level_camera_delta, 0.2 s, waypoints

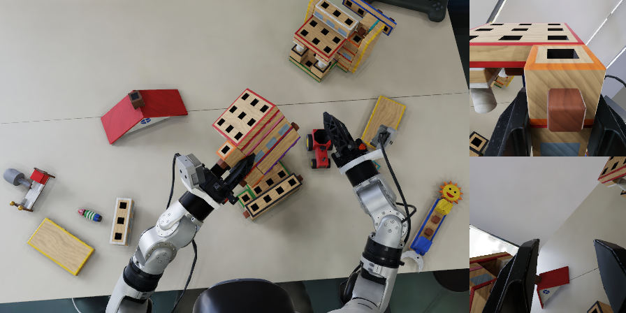R 183 778 331, -43 -2 90, 43 87 22, 45. L 18 734 246, 69 -20 70, 49 -59 -65, 31. Camera 950, 0 95 31, 100 0 0

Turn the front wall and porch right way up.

R501498500500500499499 L501523499511502518487
